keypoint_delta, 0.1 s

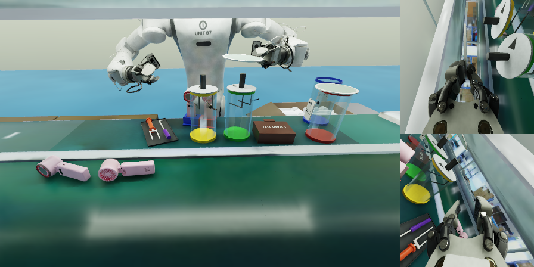R -190 166 786, 84 -9 -53, -35 -84 -42, 33. L 219 98 774, -87 -2 -49, -4 100 4, 4. Camera 441, 0 50 87, 100 1 0

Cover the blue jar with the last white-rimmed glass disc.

R501537527486507475467515460 L552510540525499463525508462
